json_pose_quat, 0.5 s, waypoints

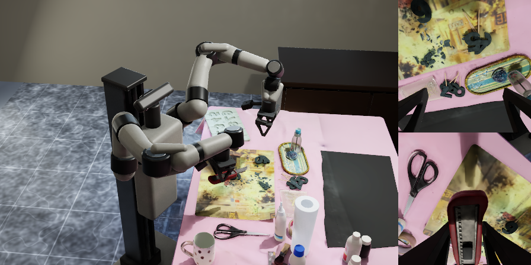R 293 60 175, -1 0 -100, -88 47 1, 37. L 299 392 211, 0 1 -100, -22 98 0, 89. Base. Camera 1005 -1074 1285, -48 67 -56, 81 58 0
{"right": {"position": [0.293, 0.060, 0.175], "rotation": [0.005, 0.512, -0.859, -0.004], "gripper": 0.037}, "left": {"position": [0.299, 0.392, 0.211], "rotation": [0.002, -0.111, 0.994, 0.003], "gripper": 0.089}, "base": [0.000, 0.000, 0.000]}

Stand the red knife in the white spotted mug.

{"right": {"position": [0.293, 0.043, 0.191], "rotation": [0.099, 0.306, -0.939, -0.122], "gripper": 0.022}}
